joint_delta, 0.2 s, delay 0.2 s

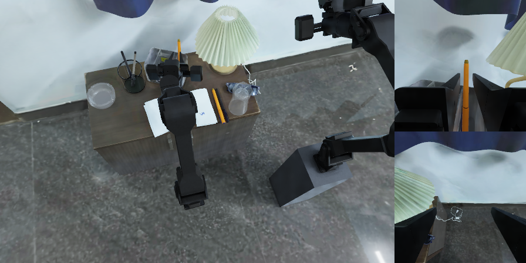R joints 0 70 75 -44 1 -1, 353 -232 284, 77 -2 -64, 0 -100 2, 86. L joints -2 116 35 84 17 -5, 462 165 122, 94 -33 5, -33 -94 6, 19. Camera -165 266 900, 39 -11 -91, -26 -97 1

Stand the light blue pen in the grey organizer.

L507399463364494508499
